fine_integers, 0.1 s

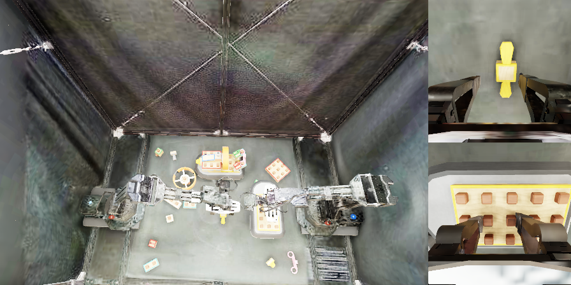R 1 -211 140, 0 -1 -100, -100 1 0, 45. L -7 -6 46, 0 3 -100, -1 -100 -3, 52. Camera -219 19 1228, 44 2 -90, 3 -100 0
90,-21125,14012,22056,-22229,54,4514,-684,-628,4640,-31118,154,33,5213

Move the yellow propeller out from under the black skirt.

82,-21112,14002,22072,-22226,46,0,-1020,-1328,4902,-31446,184,113,5300
